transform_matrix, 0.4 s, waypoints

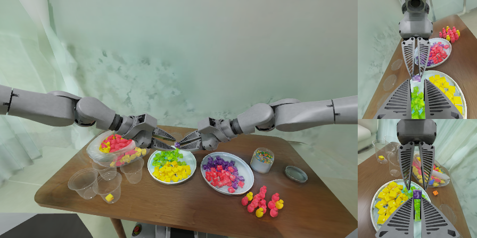R 250 2 131, 28 75 -60, 91 0 42, 15. L 241 44 147, 29 -74 -61, -90 0 -43, 34. Base. Camera -241 26 555, 86 -2 -50, -1 -100 2
right matrix: -0.318 0.906 0.280 0.250 0.665 0.003 0.747 0.002 0.676 0.424 -0.603 0.131; gripper: 0.015
left matrix: -0.317 -0.904 0.286 0.241 -0.674 0.003 -0.738 0.044 0.667 -0.427 -0.611 0.147; gripper: 0.034
base: 0.000 0.000 0.000

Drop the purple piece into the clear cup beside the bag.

right matrix: -0.318 0.905 0.281 0.250 0.664 0.002 0.747 0.003 0.676 0.425 -0.602 0.131; gripper: 0.013
left matrix: -0.316 -0.904 0.286 0.245 -0.673 0.002 -0.739 0.037 0.668 -0.427 -0.610 0.140; gripper: 0.035
